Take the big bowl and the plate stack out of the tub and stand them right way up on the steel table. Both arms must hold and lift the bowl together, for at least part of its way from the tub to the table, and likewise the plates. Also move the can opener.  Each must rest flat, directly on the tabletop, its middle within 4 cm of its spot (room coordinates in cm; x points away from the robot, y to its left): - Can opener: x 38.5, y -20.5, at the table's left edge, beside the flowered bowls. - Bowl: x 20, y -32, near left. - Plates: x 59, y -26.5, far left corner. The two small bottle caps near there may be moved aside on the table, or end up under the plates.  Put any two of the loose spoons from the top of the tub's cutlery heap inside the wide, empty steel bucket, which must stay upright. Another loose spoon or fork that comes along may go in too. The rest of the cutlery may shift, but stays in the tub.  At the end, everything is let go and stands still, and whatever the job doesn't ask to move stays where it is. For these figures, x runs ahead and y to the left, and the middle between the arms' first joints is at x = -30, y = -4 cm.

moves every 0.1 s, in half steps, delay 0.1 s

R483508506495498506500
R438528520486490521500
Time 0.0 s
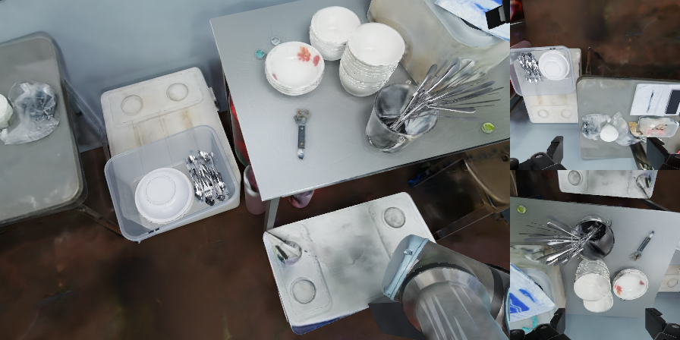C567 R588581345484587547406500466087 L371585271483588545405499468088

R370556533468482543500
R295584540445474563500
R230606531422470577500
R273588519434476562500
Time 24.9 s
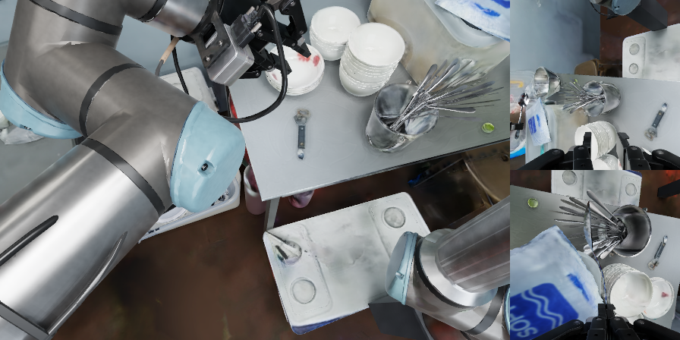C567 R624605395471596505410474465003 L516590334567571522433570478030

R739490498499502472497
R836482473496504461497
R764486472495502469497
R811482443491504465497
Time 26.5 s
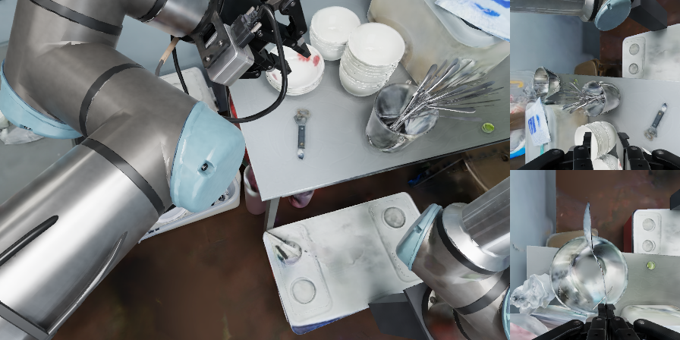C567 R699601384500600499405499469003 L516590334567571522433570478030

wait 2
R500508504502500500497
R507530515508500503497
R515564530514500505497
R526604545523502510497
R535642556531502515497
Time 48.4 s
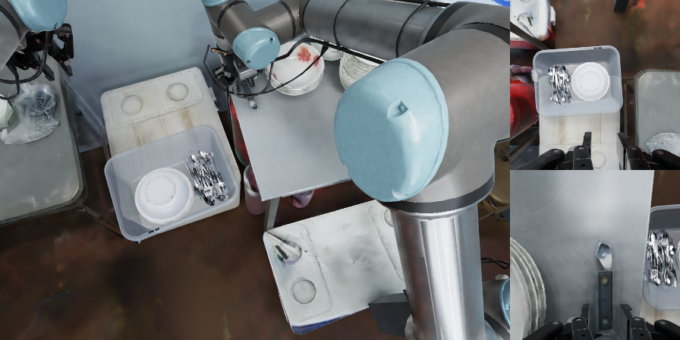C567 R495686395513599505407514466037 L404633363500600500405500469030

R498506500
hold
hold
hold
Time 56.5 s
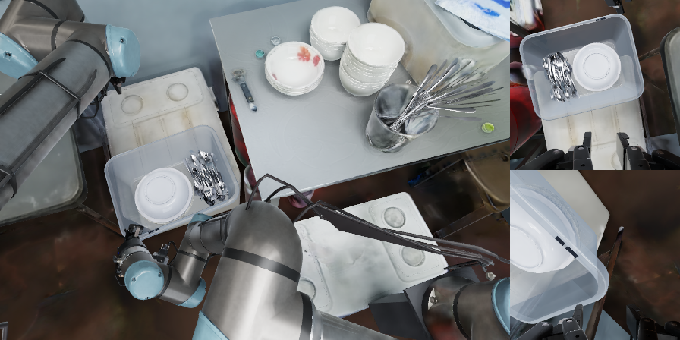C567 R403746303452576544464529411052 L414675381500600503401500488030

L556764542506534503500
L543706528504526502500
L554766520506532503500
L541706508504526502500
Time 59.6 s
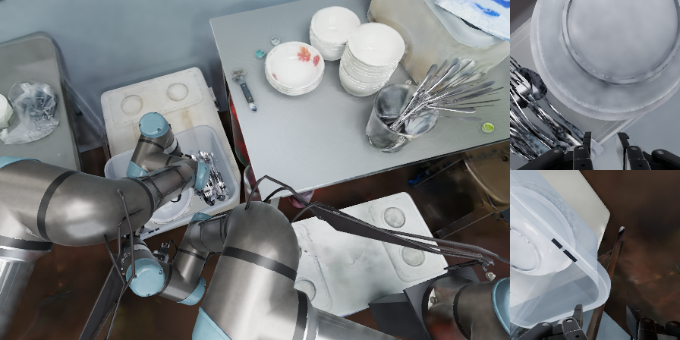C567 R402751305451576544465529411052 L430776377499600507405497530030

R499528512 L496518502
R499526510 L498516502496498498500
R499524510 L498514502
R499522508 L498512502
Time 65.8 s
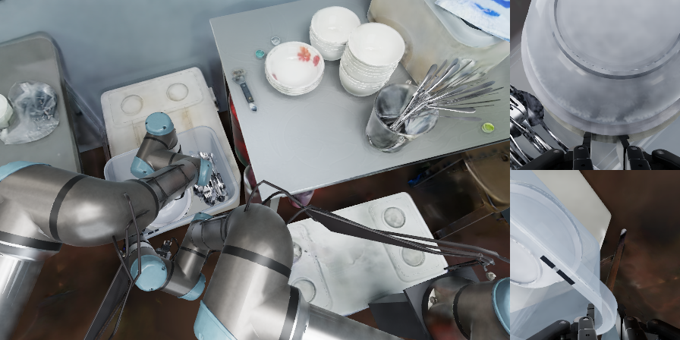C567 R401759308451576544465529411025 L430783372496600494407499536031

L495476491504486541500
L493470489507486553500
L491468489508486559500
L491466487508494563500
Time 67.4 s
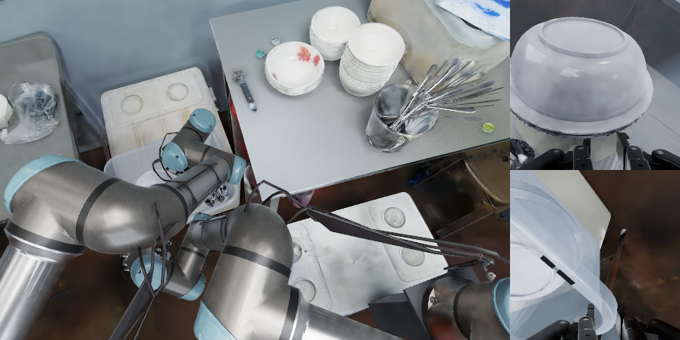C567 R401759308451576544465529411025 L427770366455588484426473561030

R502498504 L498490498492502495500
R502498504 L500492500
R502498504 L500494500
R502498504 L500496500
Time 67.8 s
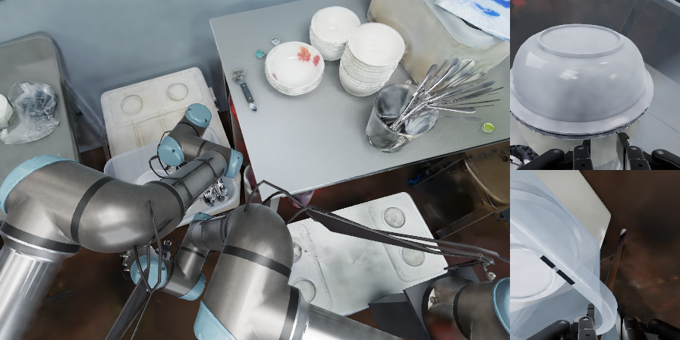C567 R401759308451576544465529411025 L427769366457588481426477563030

R502498504
R502498504
R502498504
R502498504
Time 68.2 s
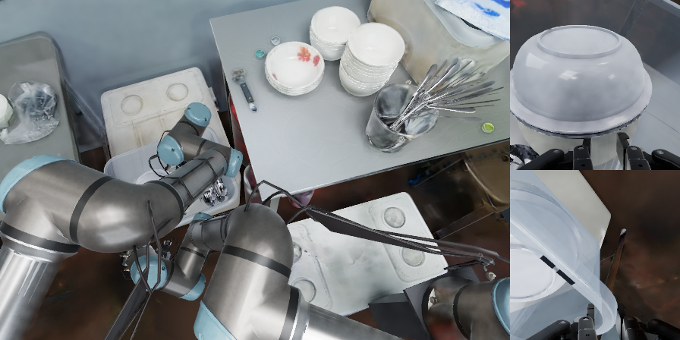C567 R401759308451576544465529411025 L427768366457588481426477563030

R502498504
R502498504 L494496501498498500540
R502498504 L485492505496496500540
R502498504 L475488506494490501540
R502498504 L469484507494484501540
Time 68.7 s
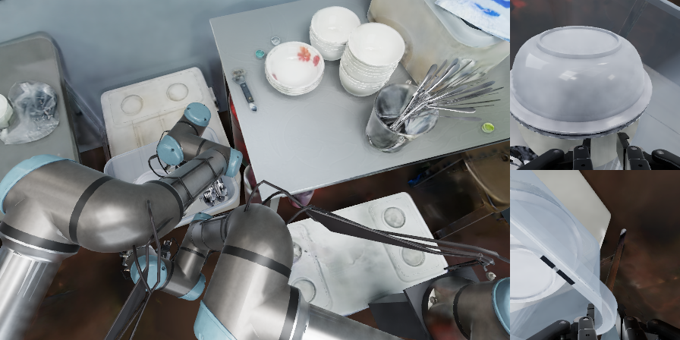C567 R401759308451576544465529411025 L426768366457588480425477562042

R502498504 L463486504492480503540
R502498504 L462488502491476505530
R502498504 L458488498493474507518
R502498504 L456490496493470509518
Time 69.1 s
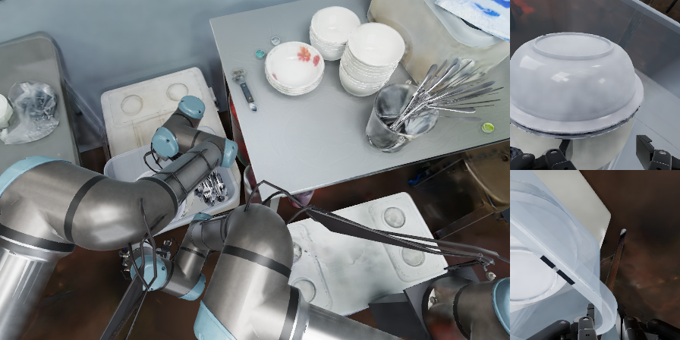C567 R401759308451576544465529411025 L422766367457587474420478556079

L457488490497462512509
L457488484501456514500
L467492485503462512500
L476492480504458517500
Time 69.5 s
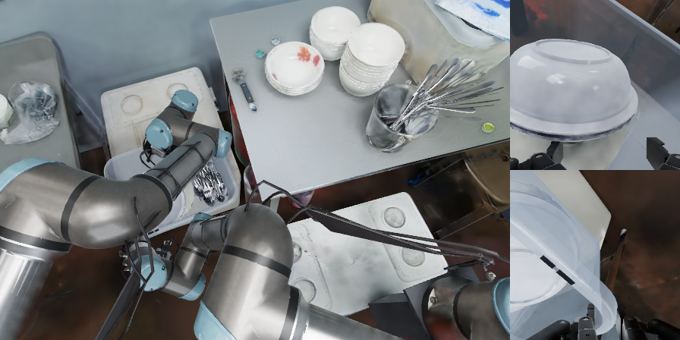C567 R401759308451576544465529411025 L417764366458584467414474544088

L482492476506456519500
L487492473508450523500
L489492471508446525500
L491492469509444527500
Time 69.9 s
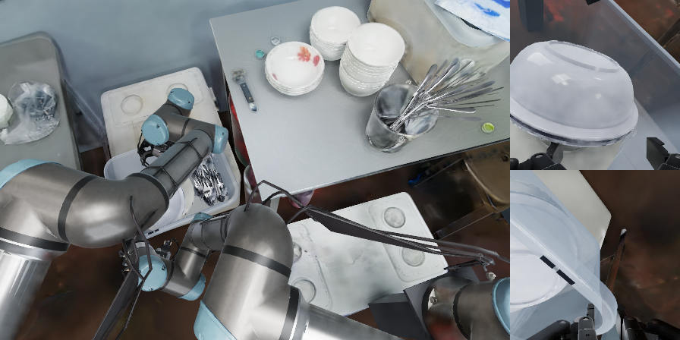C567 R401759308451576544465529411025 L415762363458582461410466526088

L493492467509442527500
L493492467509442527500
L493492467509440527500
L493492467509440527500
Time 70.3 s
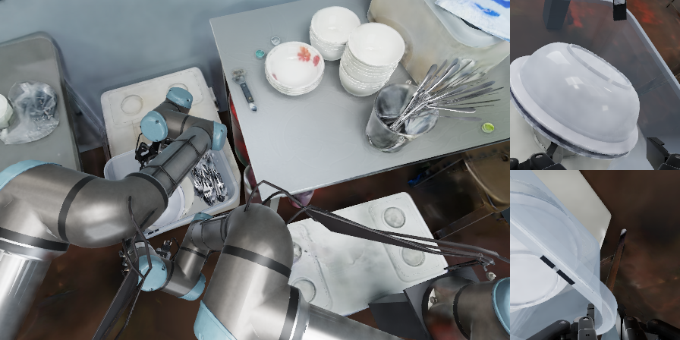C567 R401759308451576544465529411025 L414761359459579455411455502088

L491492467507440527500
L497492468507442531500
L503492468507444533500
L507494471507444535500
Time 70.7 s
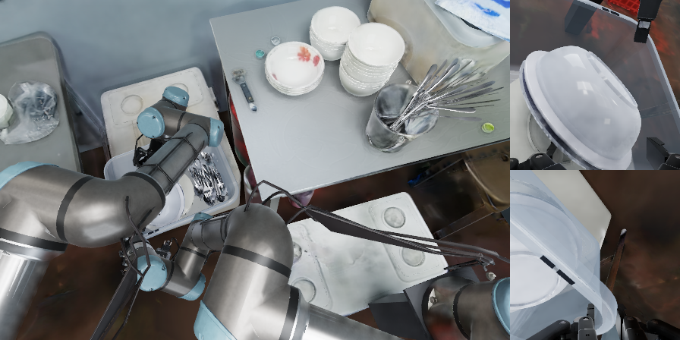C567 R401759308451576544465529411025 L414760356461576448419445479088

L511494471506446537500
L508496479505458529500
L510496479503460526500
L510498481504464524500
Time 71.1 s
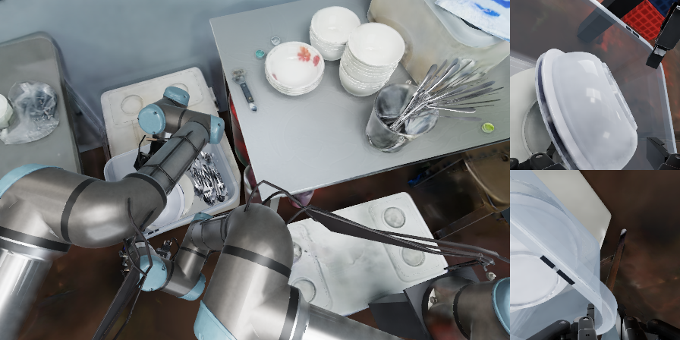C567 R401759308451576544465529411025 L415759353463572442434435462088

L510498481504466524500
L510498483504466522500
L508498483502468522500
L508498485502470520500
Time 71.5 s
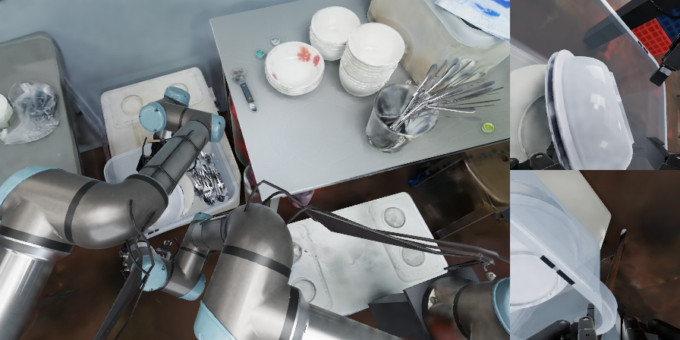C567 R401759308451576544465529411025 L416758351464570438446430453088

L508498485502472518500
L505498486502476518500
L505500486502478516500
L505500488501480514500
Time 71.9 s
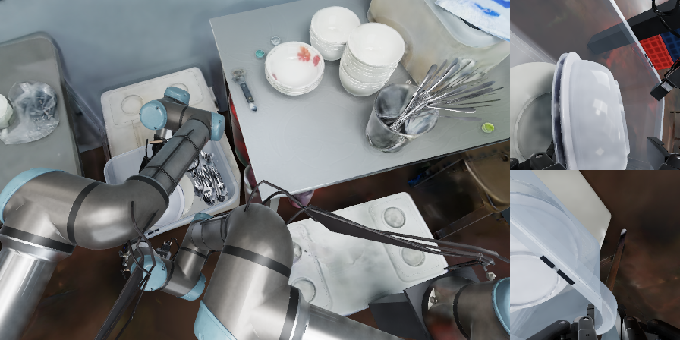C567 R401759308451576544465529411025 L417758349466568435458427446088

L505500488501480514500
L505500490501482512500
L505500490501482512500
L503500492501486508500
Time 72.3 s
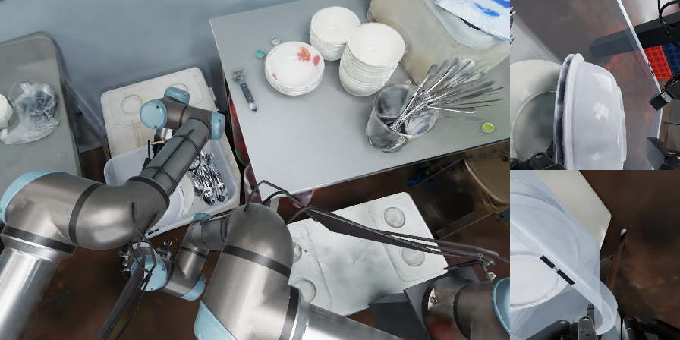C567 R401759308451576544465529411025 L418757348467566433466425443088

L501496490501488508500
L499490488499492508500
L497490490499494506500
L499490494
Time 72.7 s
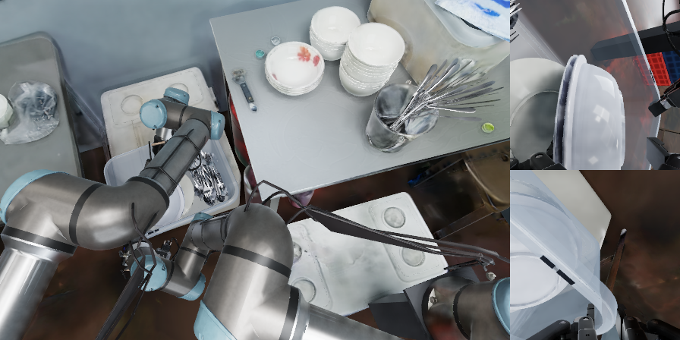C567 R401759308451576544465529411025 L418757347468565431472424441088

L498492496
L500494498
L500496500
hold
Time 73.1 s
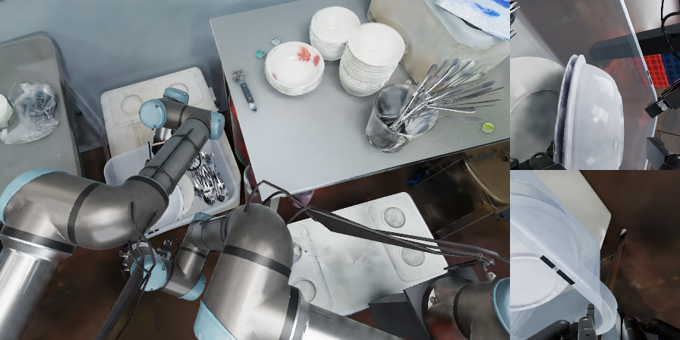C567 R401759308451576544465529411025 L417756346468565431473424441088

hold
hold
hold
hold
hold
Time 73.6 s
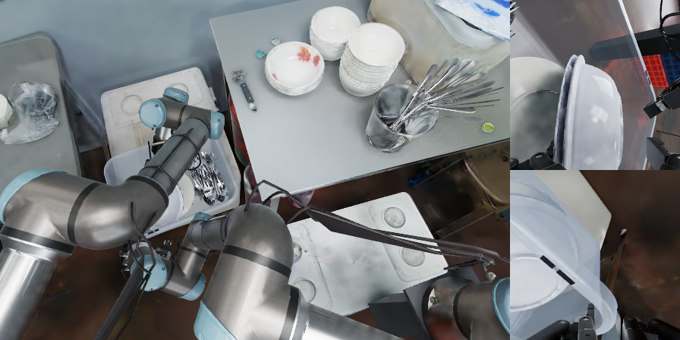C567 R401759308452576544465529411025 L418756347468565431473424441088

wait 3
L508496501498502500460
L518488504498502500460
L516482502496502502460
L514476501494502501490
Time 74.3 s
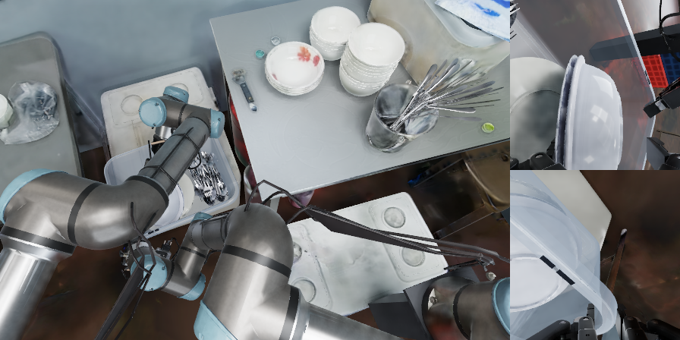C567 R401759308452576544464529411025 L418755347468565431473424441082

L507472495492502503460
L501468490492500503460
L497466490492500503460
L497462490491500505460
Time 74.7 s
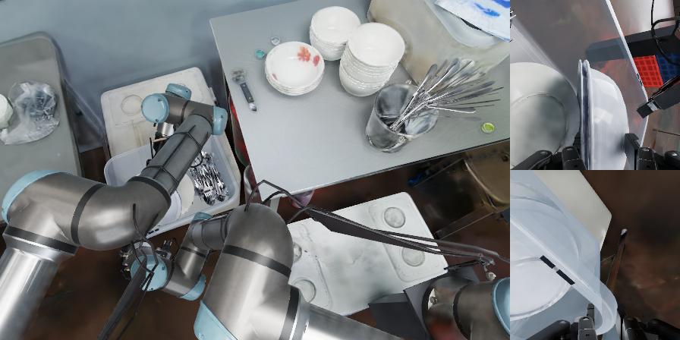C567 R401759308452576544464529411025 L419752347467562429473422444044

L495454487489500505460
L495448487489500507460
L493442485487500507461
L492438483487500507464
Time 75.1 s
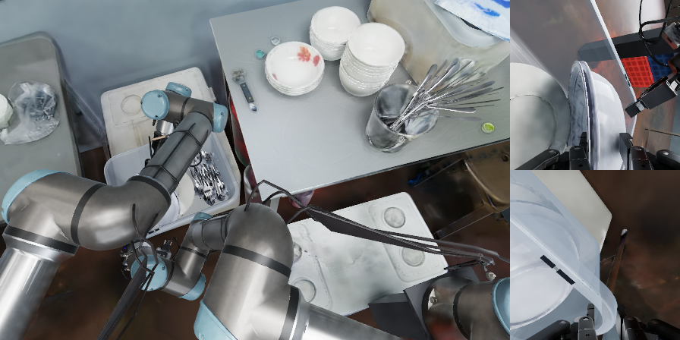C567 R401759309452575544464529411025 L418747345466558426475419447034

L490434481487502507467
L488432479487502507471
L489446485489502505473
R498500496 L493462489492500503476
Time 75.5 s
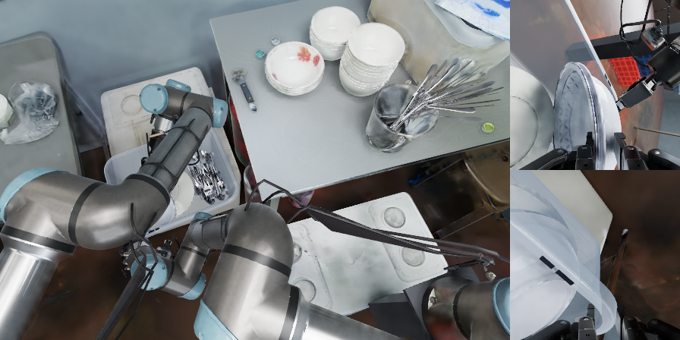C567 R401759309452575545464529411025 L417740342464553423477415452022

L497478494496500502478
L498488498498500502483
L498494500500500502485
L500494500500500500485
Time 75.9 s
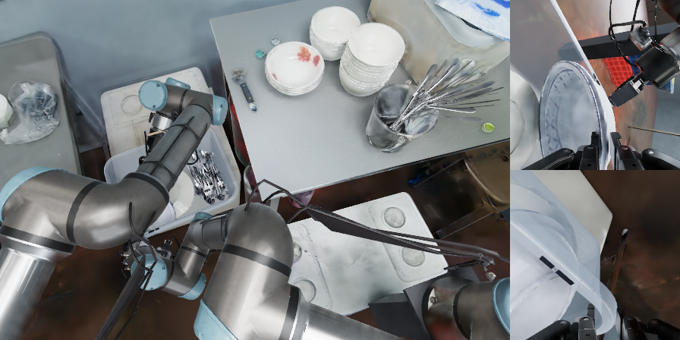C567 R401759309452575545464529411025 L416737342463551422478414454015

L500496502500500500486
hold
hold
hold
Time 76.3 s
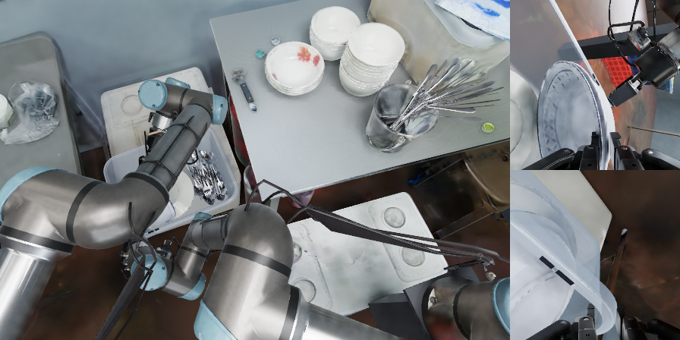C567 R401759309452575544464529411025 L416737342463551422478414454015

hold
L498486496502502498490
L497468494502504496490
L495438489505506492490
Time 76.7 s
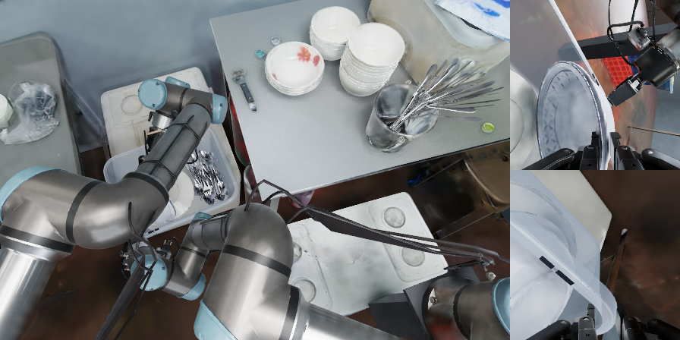C567 R401759309452575544464529411025 L416736342463552423477414453014

L493412485507508491490
L493420489514516481490
L494434495519522472488
L494450501526528462490
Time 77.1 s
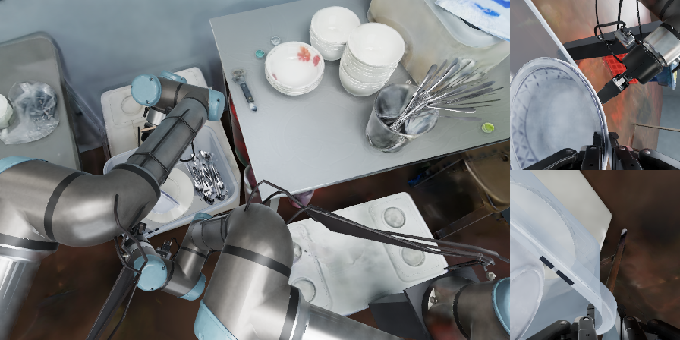C567 R401759308452575544464529411025 L415727341463557427470418451010

L495464506528532457491
L495470508531536455491
L495472508531536453491
L495474510533538453491
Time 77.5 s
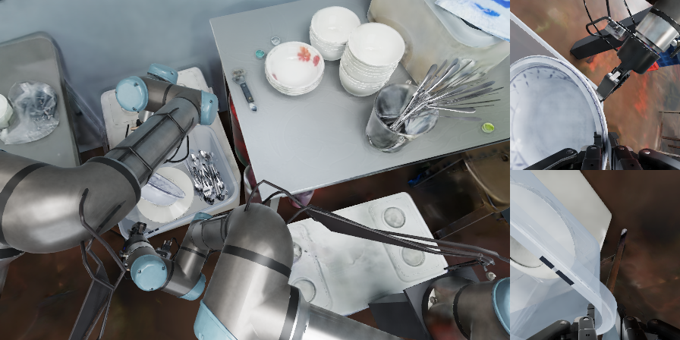C567 R401759308452575544464529411025 L415723342466572439450431447010

L493474509533538453491
L495474510533536451491
L495474510533536451491
L497474510531536451491
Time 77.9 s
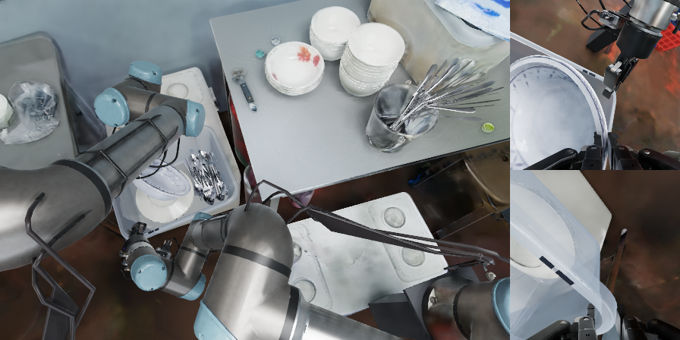C567 R401759308452575544464529411025 L414720343474585455429451449010

L497474510531538451491
L497474510533538453491
L497474510533538453491
L497472510533536453491
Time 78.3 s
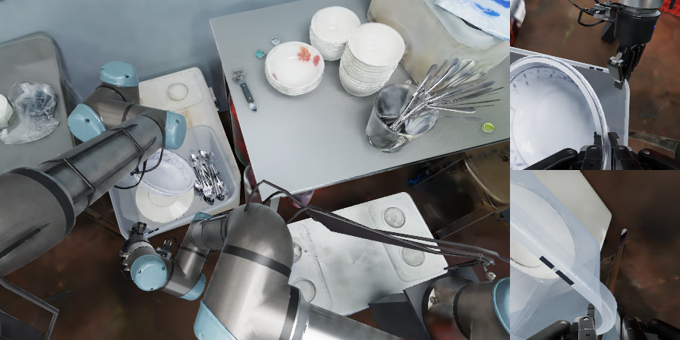C567 R401759308452575544464529411025 L414717345486594470414473456010

L497472510533536451491
L497472510533536451491
L497472512533536451491
L499472512533538451491
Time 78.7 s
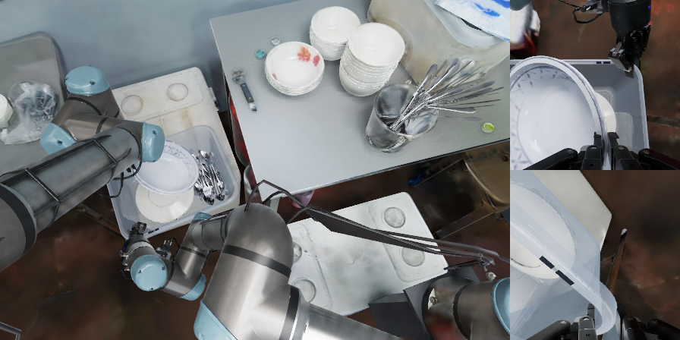C567 R401759308452575544464529411025 L413713346503599484405497468010

L499472510533538451491
L499472510533538451491
L499470510533536451491
L499478508526528464491
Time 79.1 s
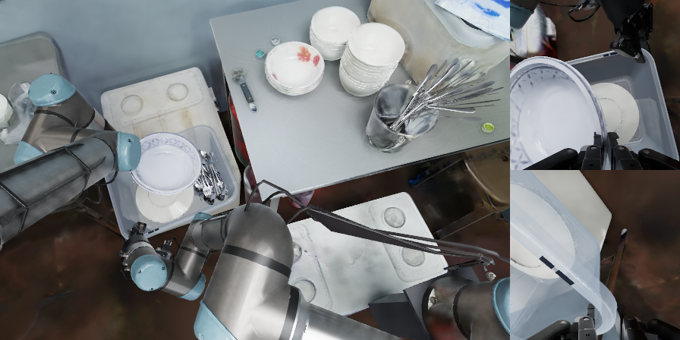C567 R401759308452575544464529411025 L413710348521598495403520484010

L500484504517518476491
L500490502509510487491
L500494500505506492491
hold
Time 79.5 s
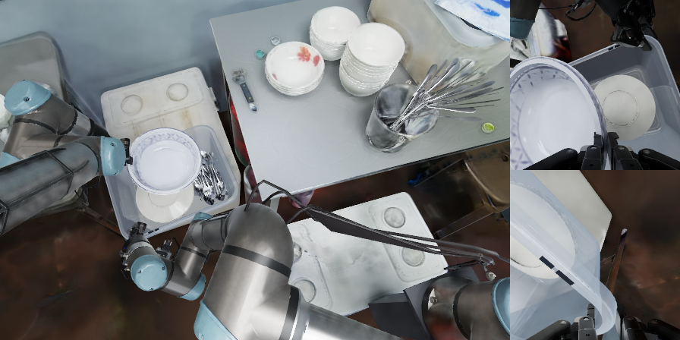C567 R401759309452575544464529411025 L413708349531595500405531493010

hold
hold
hold
hold
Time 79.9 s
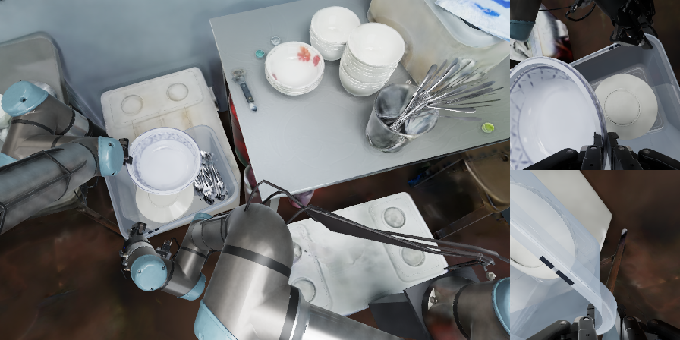C567 R401759309452575544464529411025 L413708349532595501405532494010

hold
hold
R500492496500500500527
R503482492500500500527
R510446479500500500527
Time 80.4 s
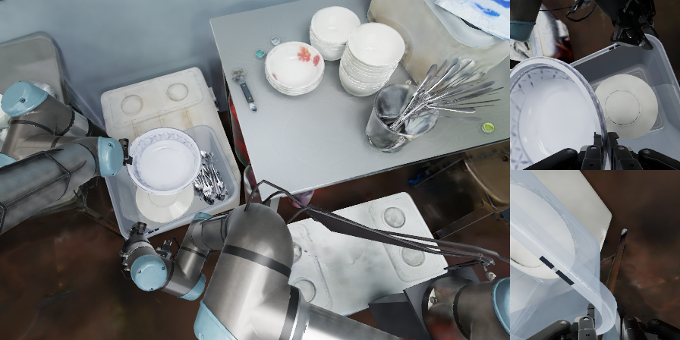C567 R401759309452575544464529411025 L413708349532595501405532494010

R515410467500500500527
R537384470503492492525
R562372478506486484509
R593370497511478475500
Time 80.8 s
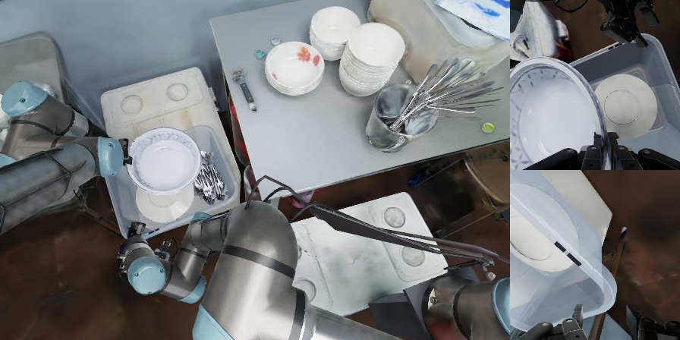C567 R404748306452576544466530411052 L413708349532595501405532494010

R613370513515470467500
R630374527518466464500
R604406522513472469500
R608408527513470469500
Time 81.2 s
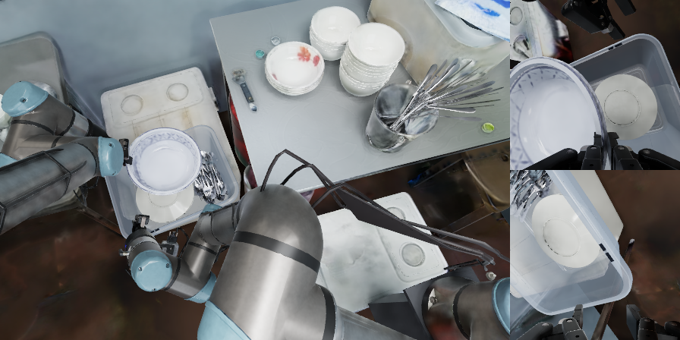C567 R415734307456578544479539410052 L413708349532595500405532494010

R612406527513470467500
R623396532516466463500
R633388535518464462500
R641382538518462460500
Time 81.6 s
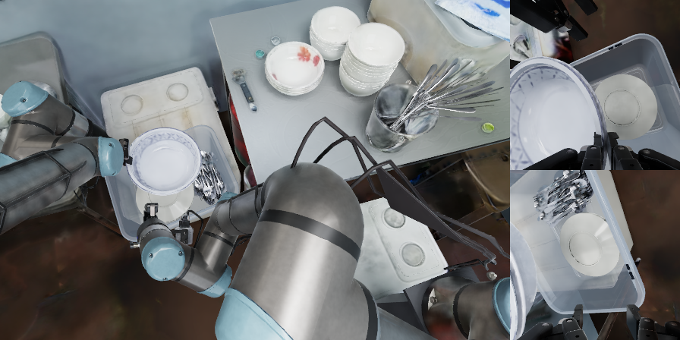C567 R430720312462581544499547412052 L413708349532595500405532494010

R610410529513470469500
R584436528511478475500
R558460528508486483500
R543476530505490486500
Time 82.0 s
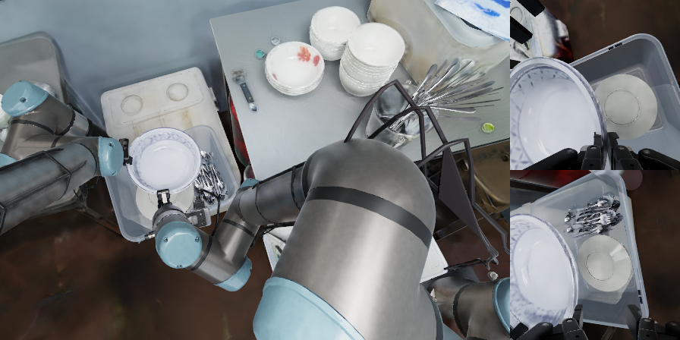C567 R443709316467583545515551416052 L413708349532595500405532494010

R535482534503492488500
R533486535503492490500
R527488531503492492500
R517500528501494494500
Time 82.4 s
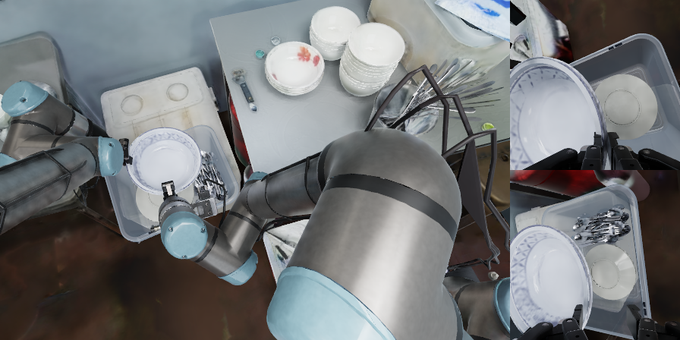C567 R446707320469584545520552417052 L413708349532595500405532494010

R510510525
R502518524
R498522522
R496526520
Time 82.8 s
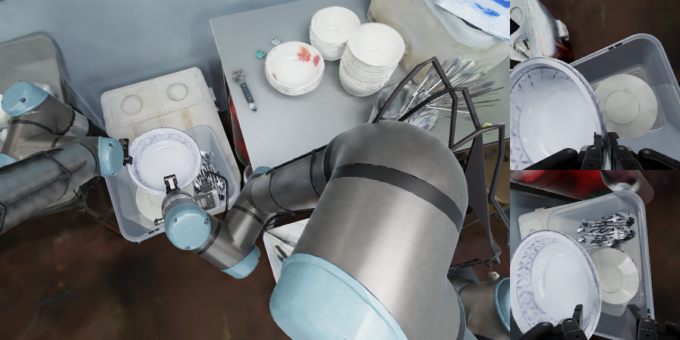C567 R447707323469584545522552418052 L413708349532595500405532494010

R496526518
R496524518
R499520512
R497518510
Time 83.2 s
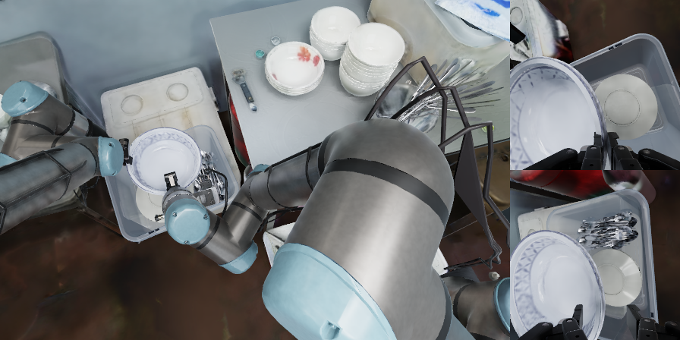C567 R447709326470584545522552418052 L413708349532595500405532494010

R497518508
R497518506
R497520506
R498518504
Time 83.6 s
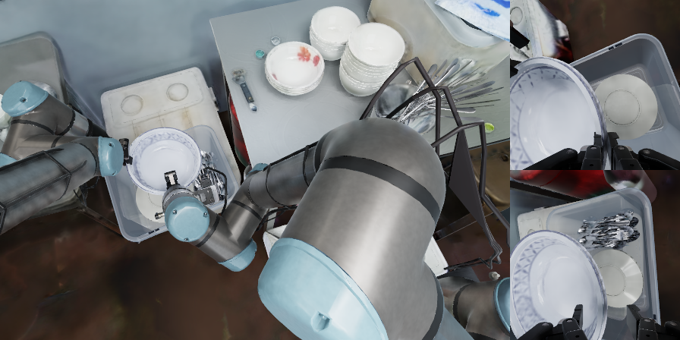C567 R446710327470584545522552418052 L413708349532595500405532494010

R498518504
R498518504
R498516504
R498516502
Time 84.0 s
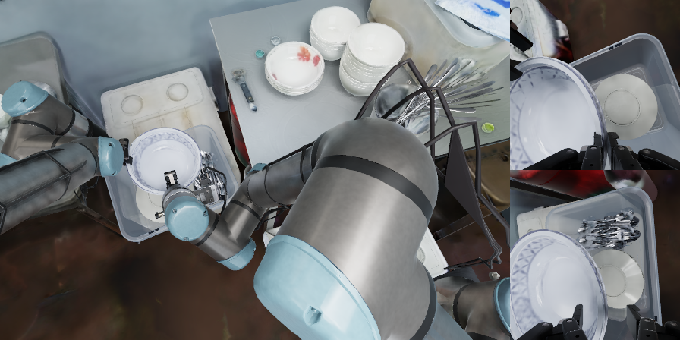C567 R446712328470584545522552418052 L413708349532595500405532494010

R498514502
R498514502
R498514502
R498514502
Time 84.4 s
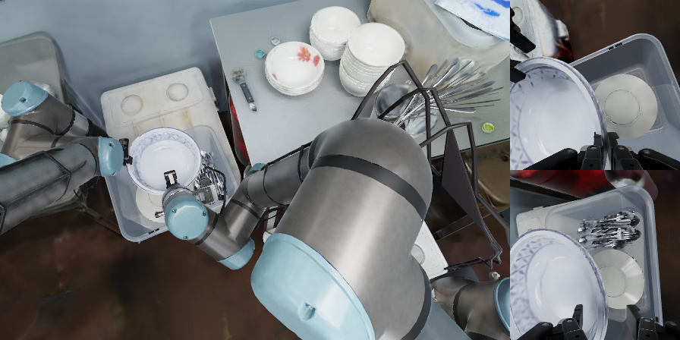C567 R445713328470584545522552418052 L413708349532595500405532494010

R500514502
R500514502
R500514502
R500514502
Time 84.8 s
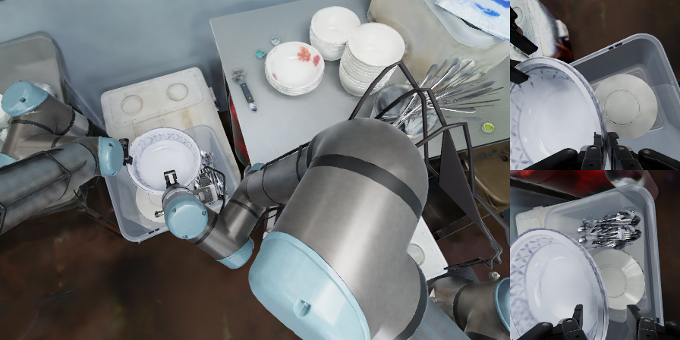C567 R445714329470584545522552418052 L413708349532595500405532494010

R498514502
R500512500
R500510500
R500508498
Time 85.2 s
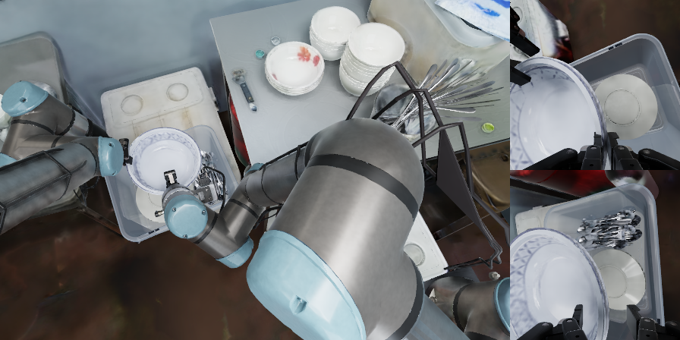C567 R445714329470584545522552418052 L413708349532595500405532494010

R500508498
R500506498
R502506498
R502506498
R502504498
hold
